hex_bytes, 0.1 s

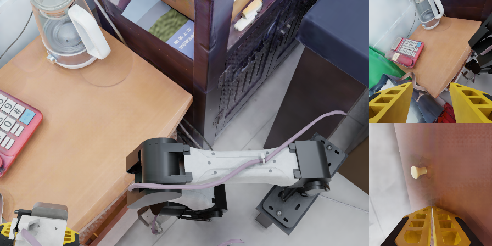R -66 1090 266, -52 76 39, -56 -65 50, 0. L -204 606 88, -15 60 79, 95 31 -6, 50. Camera 833, 0 92 38, 100 0 0

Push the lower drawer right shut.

80E8408137CA7FF7EDFFF800800800800800800782
